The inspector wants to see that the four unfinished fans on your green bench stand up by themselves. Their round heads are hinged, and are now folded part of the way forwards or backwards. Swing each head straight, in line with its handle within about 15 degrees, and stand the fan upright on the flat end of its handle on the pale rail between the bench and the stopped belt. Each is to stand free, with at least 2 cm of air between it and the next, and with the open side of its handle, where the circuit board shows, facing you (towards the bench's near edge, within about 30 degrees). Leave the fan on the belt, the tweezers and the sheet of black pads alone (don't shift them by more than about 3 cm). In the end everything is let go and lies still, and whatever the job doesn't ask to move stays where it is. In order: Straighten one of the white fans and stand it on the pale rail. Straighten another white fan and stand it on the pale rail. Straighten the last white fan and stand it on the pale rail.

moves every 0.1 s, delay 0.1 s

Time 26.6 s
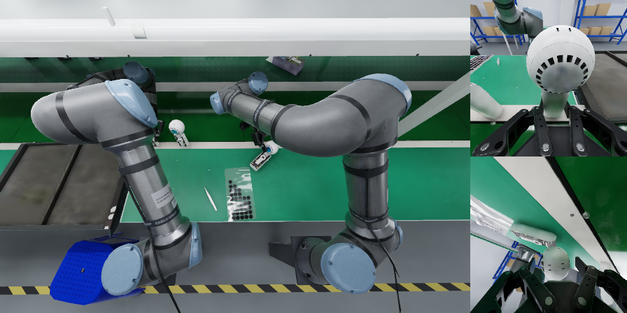C564 R540676346545554429567532567087 L393677359499557418400500501045

R504503494 L501501499500500500540
R502501497500500500460 L501501500500500500540
R501500499500500500460 L501501500500500500540
R501499499500500500460 L501500500500500500538
R500499499500500500460 L501500500500500500520
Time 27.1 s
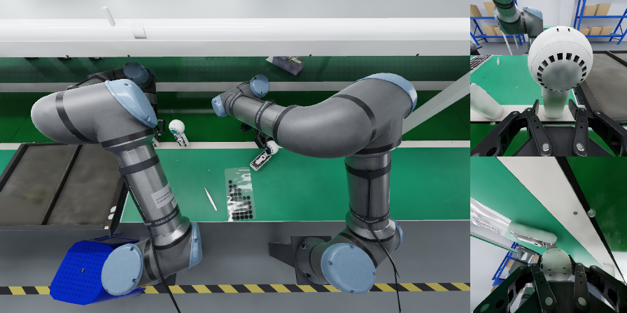C564 R541677344545554429567531567058 L393678359499557418400500501076

R500499499500500500460 L501500500500500500505
hold
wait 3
R500493499 L501499501
R500486499 L501498503
R502472492501502486490 L501496507
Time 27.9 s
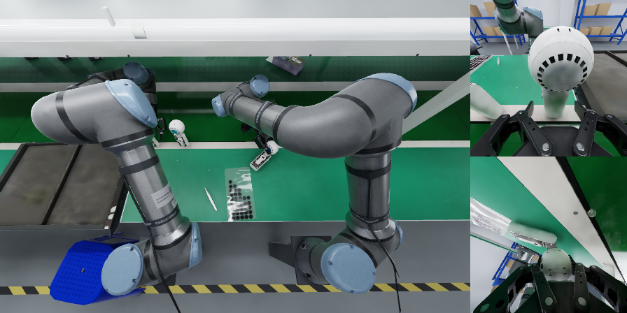C564 R541676344545554429567531567058 L393677359499557418400500501088

R503459486503504474490 L500494510
R504447477506507456490 L500492516
R504438470508510443490 L500490521
R504436466512512433490 L500489526
R503438463515513427490 L500488529
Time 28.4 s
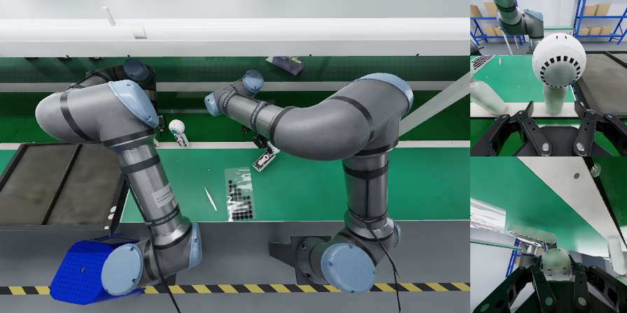C564 R542663337557537427578500562058 L393675363499557418400500501088

R502449463521513425490 L500489532
R500458464525513424490 L500491533
R498476466532513426490 L500493531
R496490468537512428490 L500495529
R495508471544510432490 L500497523
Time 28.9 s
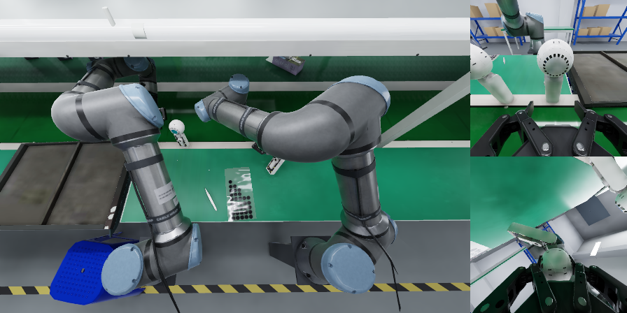C564 R543651328564510424563436544058 L393673372499557418400500501088

R493521475550507436490 L500498518
R491534481557503444490 L500499512
R489543486563499450490 L500500507
R486544494563493464490 L500500504
R484543500560487475490
